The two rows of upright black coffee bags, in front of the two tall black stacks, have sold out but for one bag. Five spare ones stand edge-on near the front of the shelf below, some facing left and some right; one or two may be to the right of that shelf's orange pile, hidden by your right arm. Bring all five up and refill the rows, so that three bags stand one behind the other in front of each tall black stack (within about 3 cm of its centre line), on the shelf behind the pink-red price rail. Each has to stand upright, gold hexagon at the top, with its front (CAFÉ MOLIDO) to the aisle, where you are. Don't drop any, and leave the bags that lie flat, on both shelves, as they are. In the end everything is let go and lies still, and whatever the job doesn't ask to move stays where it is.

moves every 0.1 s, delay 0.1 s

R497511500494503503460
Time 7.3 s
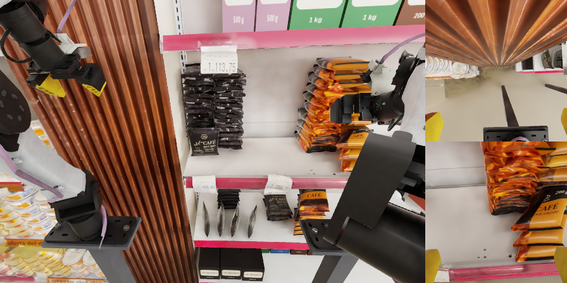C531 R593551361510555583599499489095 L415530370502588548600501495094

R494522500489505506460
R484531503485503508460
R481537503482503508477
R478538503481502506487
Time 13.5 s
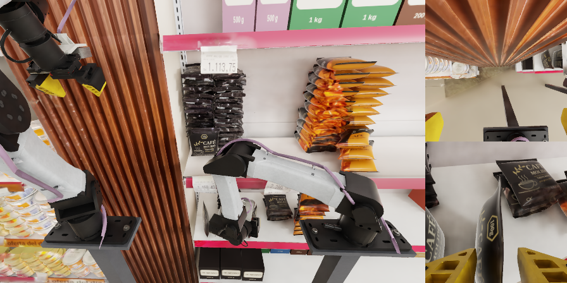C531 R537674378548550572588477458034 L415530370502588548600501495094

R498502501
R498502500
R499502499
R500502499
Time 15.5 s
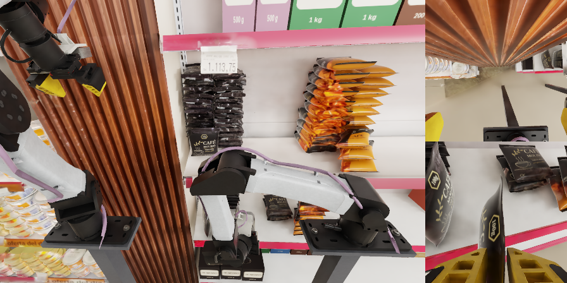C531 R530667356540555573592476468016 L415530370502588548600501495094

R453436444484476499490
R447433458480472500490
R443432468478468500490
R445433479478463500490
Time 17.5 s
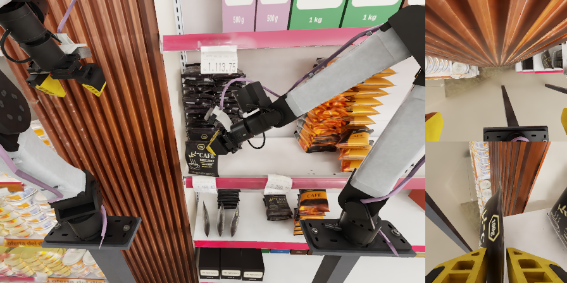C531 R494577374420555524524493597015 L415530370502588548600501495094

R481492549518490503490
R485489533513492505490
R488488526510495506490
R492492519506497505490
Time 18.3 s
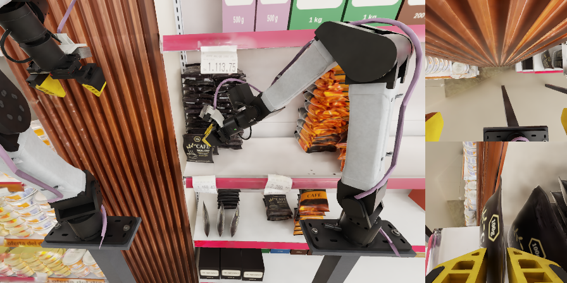C531 R490581392418553524516482597015 L415530370502588548600501495094

R497494506503500501490
R497494506503500501490
R497494506503500501490
R498494505503500501490
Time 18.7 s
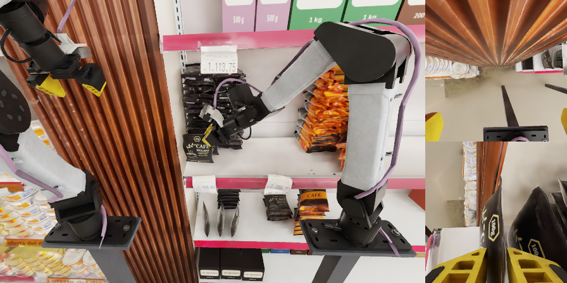C531 R489581392418553524516481597015 L415530370502588548600501495094

R499494504
R499494503
R499494503
R499494503
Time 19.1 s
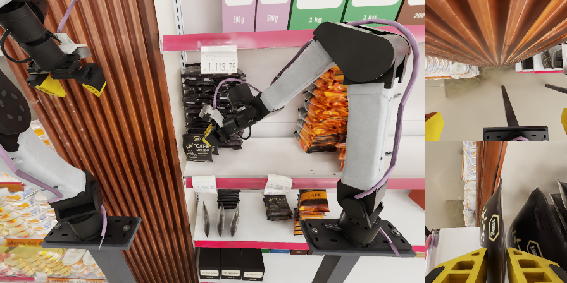C531 R489581393418552524515480597015 L415530370502588548600501495094

R499495502
R498495501
R498495501
R498495501
R498495500
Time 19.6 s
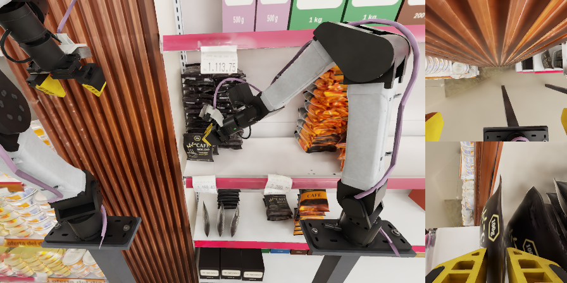C531 R490581394419553525516480597015 L415530370502588548600501495094

R498496500
R498496500
R498496500
R498496500
R498496500
R498497499
R498497499
R499498499
R499498499
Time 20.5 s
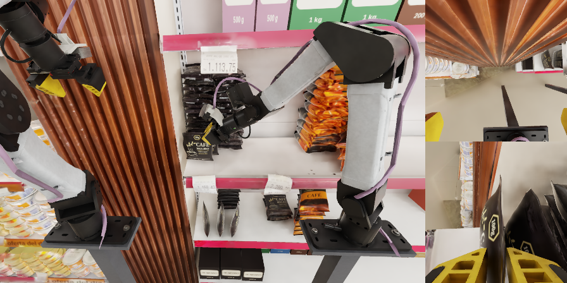C531 R489581394418552526517479596015 L415530370502588548600501495094

R499499498
R499499498
R499499499500499501514
R500499499500500500512
R500500499500500500510
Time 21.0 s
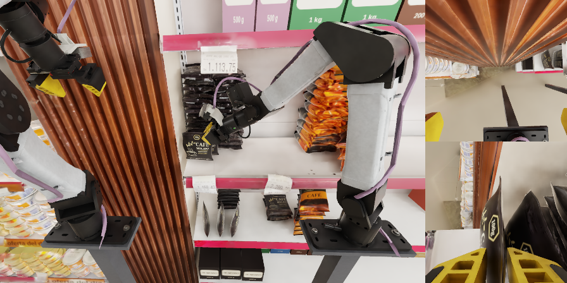C531 R489580394418551525516478596021 L415530370502588548600501495094

R501502498
R502503498
R502503498
R506495499500502500500
R510487498501503501500
R517475497502505503500
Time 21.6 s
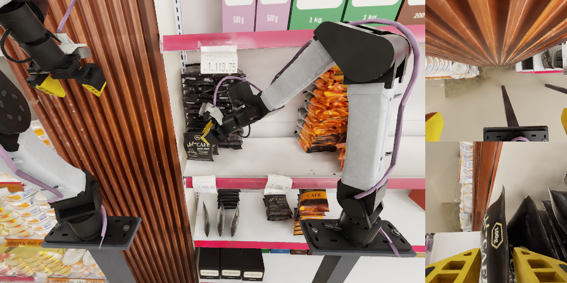C531 R489578394417550526516477596026 L415530370502588548600501495094

R525469497502506505500
R534468498501513506500
R538469499499518507500
R524486475496519505500
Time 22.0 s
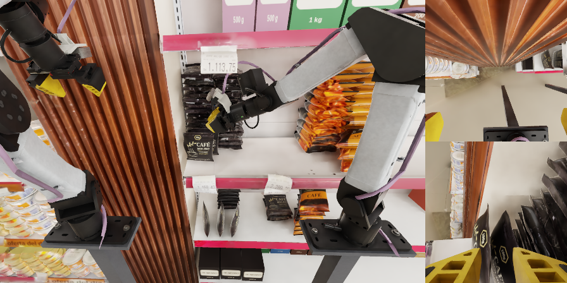C531 R495565394416541534524473593026 L415530370502588548600501495094

R509499456493518504500
R490525442488515500500
R478540440484513496500
R475556452482517492500
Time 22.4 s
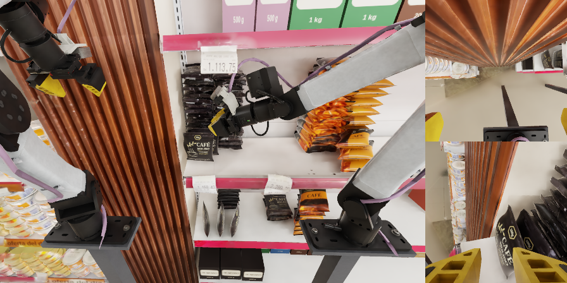C531 R495563376417540539533479592026 L415530370502588548600501495094

R477564460482521489500
R482577471484526486500
R487583478486529484500
R493584487491533485500
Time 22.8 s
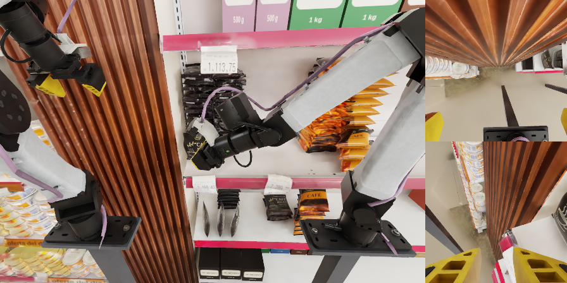C531 R484582357427557537540492591026 L415530370502588548600501495094

R493579492496534487500
R494571501501535492500
R496569507505536494500
R503568512508536497500
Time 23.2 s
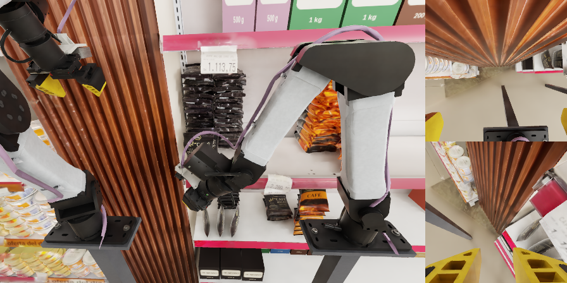C531 R480611349449573546559490580026 L415530370502588548600501495094

R507569514511536499500
R513568517514535502500
R517568519516535504500
R523566525517535507500
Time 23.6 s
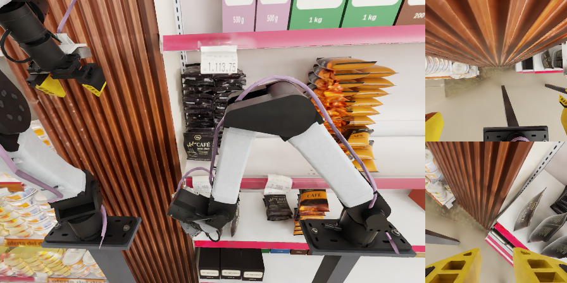C531 R479636350469572562579483559026 L415530370502588548600501495094

R527564530519535509500
R530557531516529507500
R531552531514524504500
R527529523511516501500
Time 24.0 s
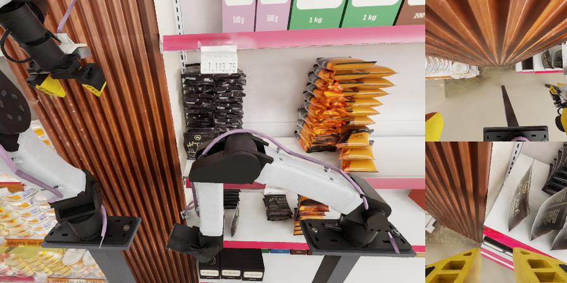C531 R482658356484563576593484533026 L415530370502588548600501495094

R522512518509511499500
R520501510508507498500
R517499507507505497500
R518501506506504496500
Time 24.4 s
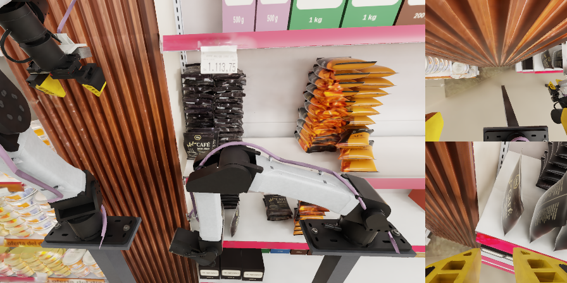C531 R484663359488560579596487525026 L415530370502588548600501495094

R518501506506504495500
R517502505505503495500
R516503503504503495500
R513504502502502495500
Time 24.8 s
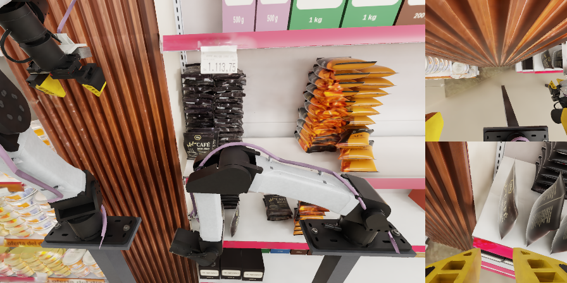C531 R485663360490557581597486522026 L415530370502588548600501495094

R510503501501501496500
R505502500
R503501500
hold
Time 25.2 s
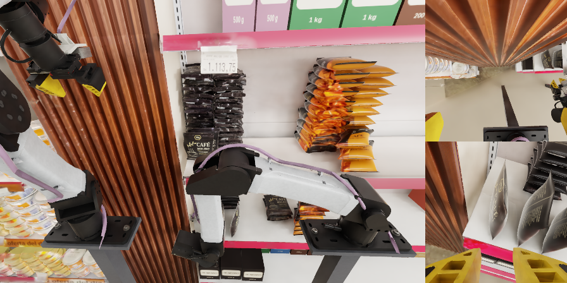C531 R488663361493556583596482520026 L415530370502588548600501495094

hold
hold
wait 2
R496504509498499500507
R492508518498498499507
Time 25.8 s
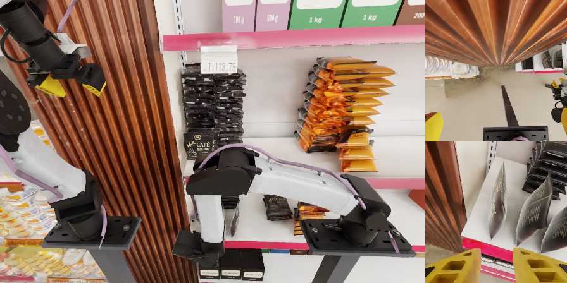C531 R488663361494556583596481520028 L415530370502588548600501495094

R491513530497499499500
R487514536497499500500
R488515537498500499500
R489515537499500497500
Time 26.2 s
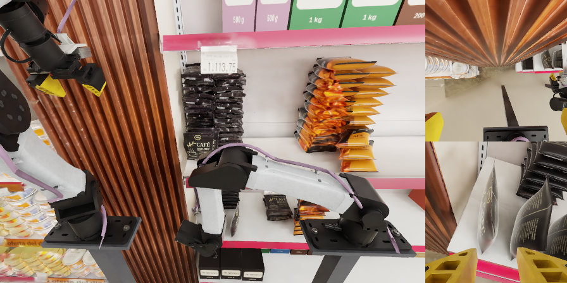C531 R490667371499556583596478516033 L415530370502588548600501495094

R489516530500499497500
R489517525
R489516517499498500500
R488513513499499502500
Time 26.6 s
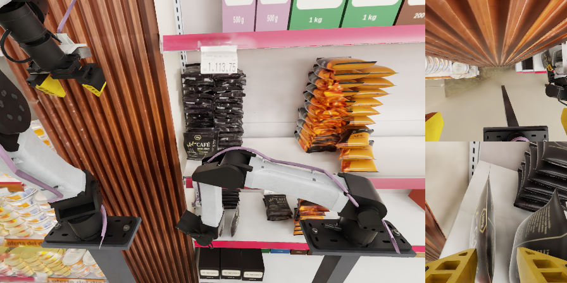C531 R490673382504555583596475512033 L415530370502588548600501495094

R487507507499499503500
R488503503499498503500
R490501501498498502500
R491501500498497502500
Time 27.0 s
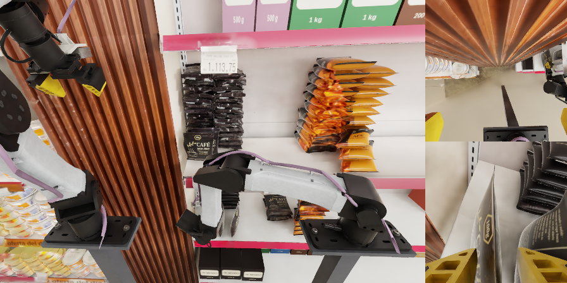C531 R489675384504555584596475511033 L415530370502588548600501495094

R491501500498497502500
R491501500498498502500
R492501500499498502500
R493500500
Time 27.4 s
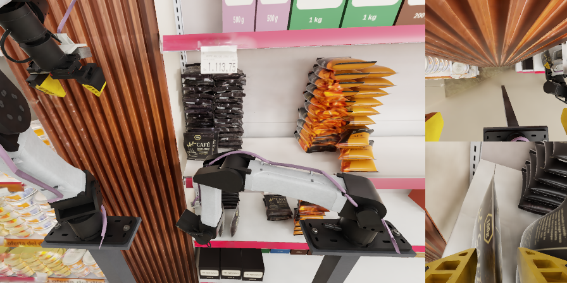C531 R488675384503555583596476512033 L415530370502588548600501495094

R497501500
hold
hold
hold
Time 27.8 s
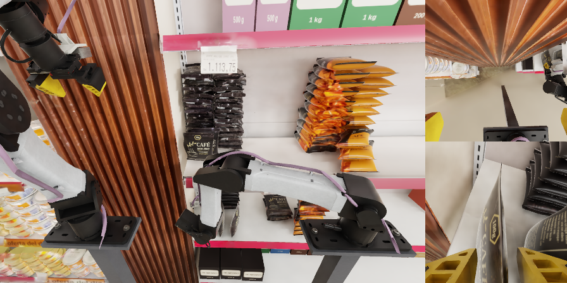C531 R487676384502556583596476514033 L415530370502588548600501495094

R498498500
R499498500
hold
hold
R500499500500500501467
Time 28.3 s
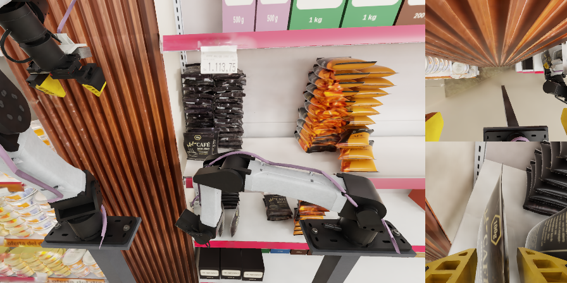C531 R487676384502556583596477514033 L415530370502588548600501495094

R500498500500500501467
R502495495500502501481
R504491490500503501482
R504487479500503501483
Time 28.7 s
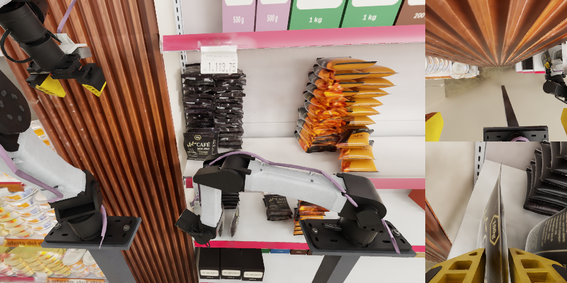C531 R487676384502556583597478513018 L415530370502588548600501495094

R504483470500503500483
R496476452498499500490
R490468440496497501490
R486457427492489498490
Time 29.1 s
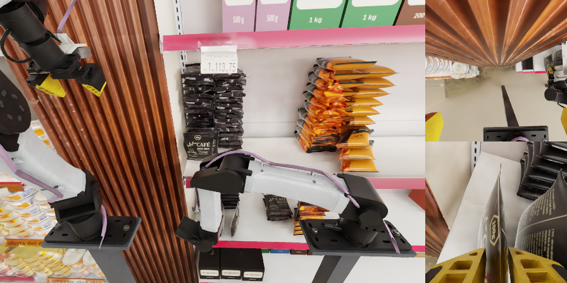C531 R490674374502558582596477514018 L415530370502588548600501495094

R482446425489484496490
R482431435486479495490
R481423444484476494490
R485419458482473493490
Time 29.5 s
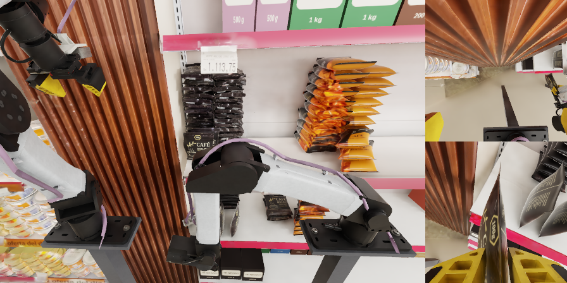C531 R486658350490567573590475536018 L415530370502588548600501495094

R488420468481470493490
R496423477482466493490
R501425482483463494490
R507426491485461498490
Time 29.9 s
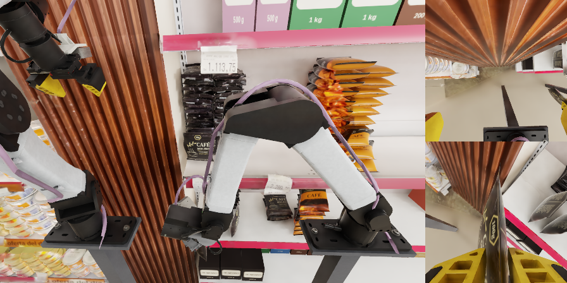C531 R482632340473579555575482564018 L415530370502588548600501495094

R510425495487460502490
R515422500490459508490
R518420501492459513490
R523420505495461518490
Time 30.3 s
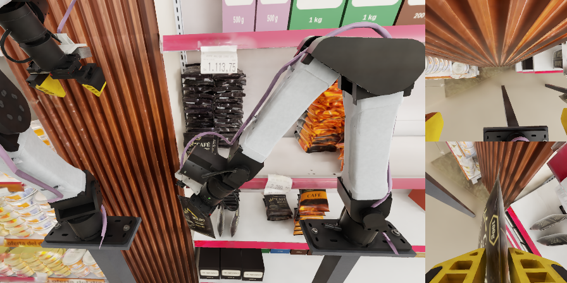C531 R486607344454583533551494586018 L415530370502588548600501495094

R527421507498463521490
R533425511504467523490
R536427514508469524490
R541440521514475520490
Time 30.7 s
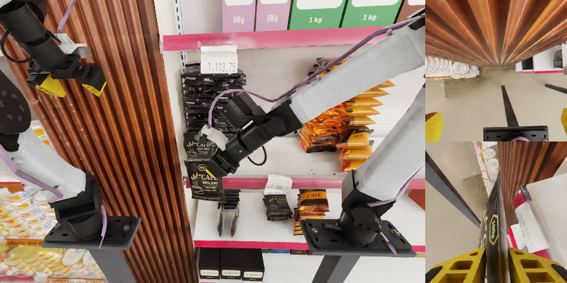C531 R496582354431570521530501596018 L415530370502588548600501495094

R543451529518479517490
R546469538521484511490
R547479546524487508490
R541491554523491505490
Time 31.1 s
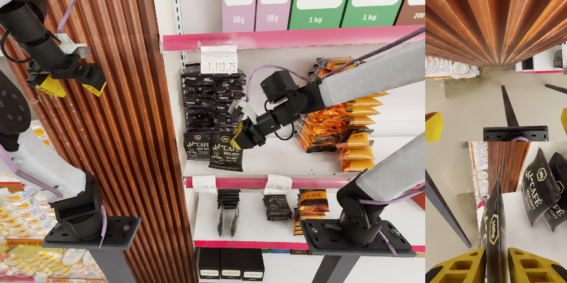C531 R515571371422558526523489597018 L415530370502588548600501495094

R534500562521493502490
R511505554513494502490
R493505545508494503490
R479498528506492504490
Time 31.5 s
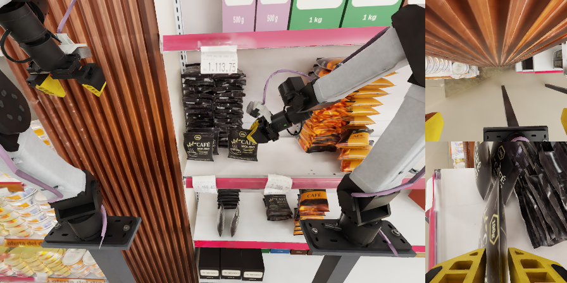C531 R528579390426558532525480595018 L415530370502588548600501495094

R474494518505491505490
R475491507504491505490
R479493502502492505490
R485493499501494504490
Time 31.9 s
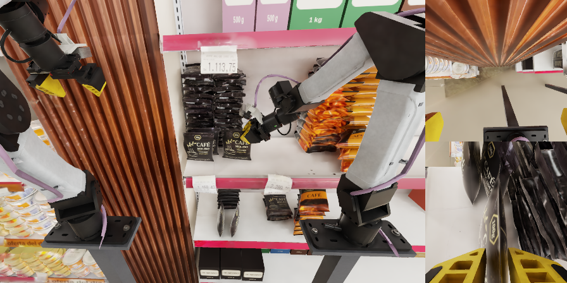C531 R524583396424558529521479596018 L415530370502588548600501495094

R489492498501495504490
R491492496501495504490
R492492496501496504490
R492492496501496504490
R492492496501495504490
R492492497501496504490
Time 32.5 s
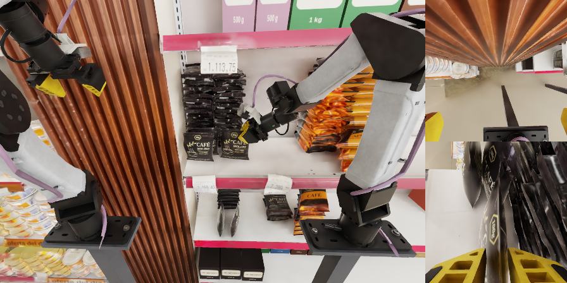C531 R522583396423558528519479596018 L415530370502588548600501495094

R494493498501497503490
R496493500501498502490
R498494502
R499495503
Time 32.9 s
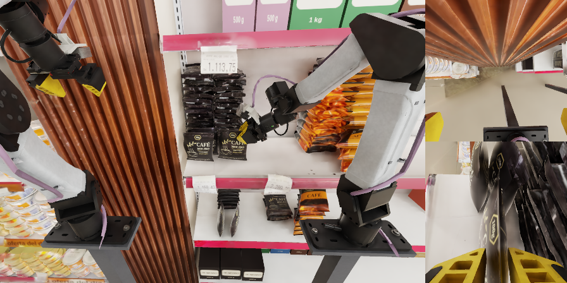C531 R520582395421556526517480596018 L415530370502588548600501495094

R500497502
hold
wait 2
R501500500500500500514
R501500500500500500509
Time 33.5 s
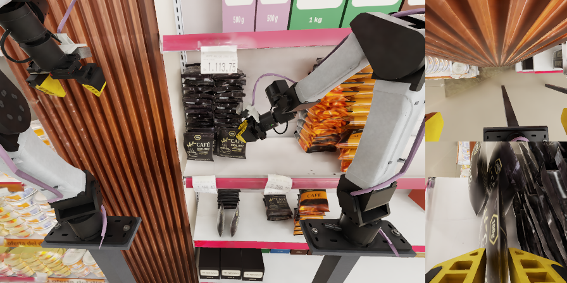C531 R520581396420555526517479596018 L415530370502588548600501495094

R501500500500501500507
R502502500
R502503499
R502503499
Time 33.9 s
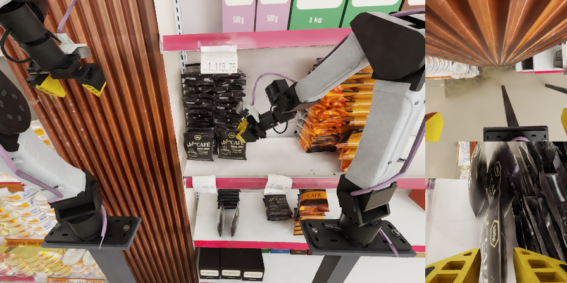C531 R520580396420554526516478596026 L415530370502588548600501495094

R502503499
R506495498500503500500
R510487498502504501500
R517475497504507503500
R523467498506510504500
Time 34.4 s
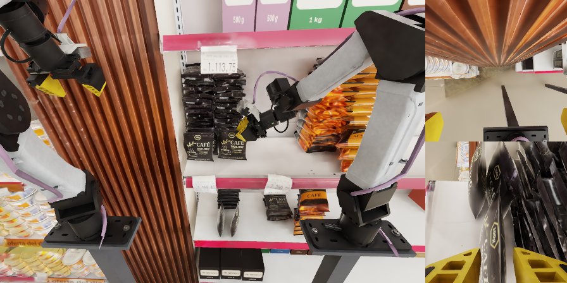C531 R520577396420553528517476595026 L415530370502588548600501495094

R529468490502511505500
R532471481499511506500
R547487470495512506500
R559500462493513505500
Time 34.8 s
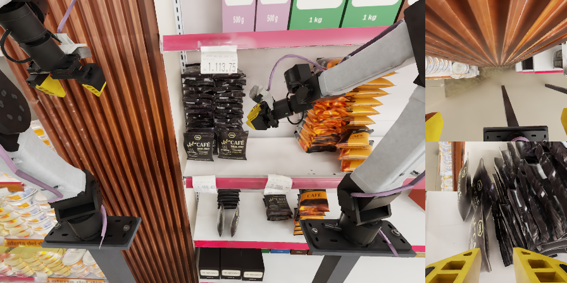C531 R530565394421545542530469590026 L415530370502588548600501495094

R565521458488515505500
R562534455484515506500
R555546453481516508500
R549550451480518509500
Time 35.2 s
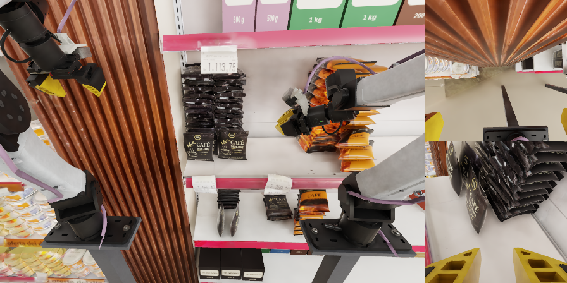C531 R554568383430545556551477583026 L415530370502588548600501495094

R541549452481519510500
R536545454483520511500
R531541457485522511500
R528537459487523511500
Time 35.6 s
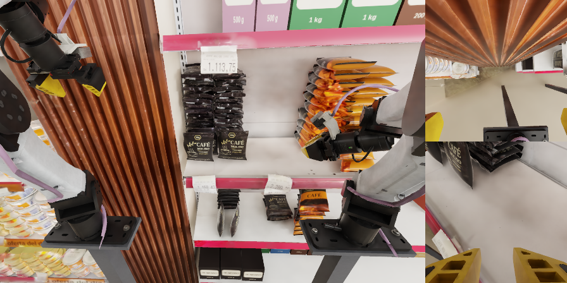C531 R572583371444551566574495567026 L415530370502588548600501495094

R527532465489524509500
R529528470492525508500
R538524474494527506500
R548522477496529503500
